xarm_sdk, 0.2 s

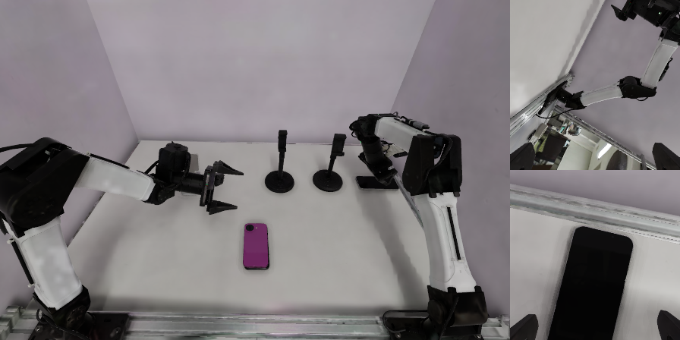R 502 -445 64, 9 -49 -87, -98 -20 1, 94. L 300 63 172, -4 -98 -18, 49 -18 86, 94. Camera -175 8 661, 75 0 -66, 1 -100 1
right.set_servo_cartesian([501.9, -445.2, 63.6, 179.2, -29.7, -78.3])
right.set_gripper_position(846)
left.set_servo_cartesian([300.1, 62.8, 171.5, 102.1, 29.0, 3.7])
left.set_gripper_position(844)

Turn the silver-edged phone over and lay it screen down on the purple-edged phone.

right.set_servo_cartesian([507.0, -457.0, 40.7, 179.2, -29.6, -77.2])
right.set_gripper_position(850)
